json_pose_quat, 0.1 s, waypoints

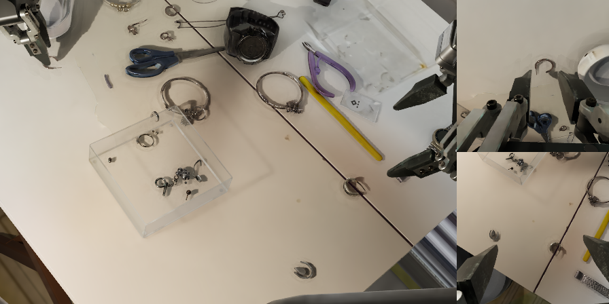R 359 -135 158, 16 44 -88, 94 -34 0, 88. L 579 228 26, 1 -34 -94, 100 2 0, 28. Camera -2 199 699, 52 -23 -82, -12 -97 20
{"right": {"position": [0.359, -0.135, 0.158], "rotation": [0.139, -0.795, -0.557, -0.196], "gripper": 0.088}, "left": {"position": [0.579, 0.228, 0.026], "rotation": [0.121, 0.689, 0.705, -0.120], "gripper": 0.028}}

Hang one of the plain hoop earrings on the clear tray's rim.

{"right": {"position": [0.360, -0.135, 0.157]}, "left": {"position": [0.579, 0.222, 0.012], "rotation": [0.121, 0.698, 0.695, -0.124]}}
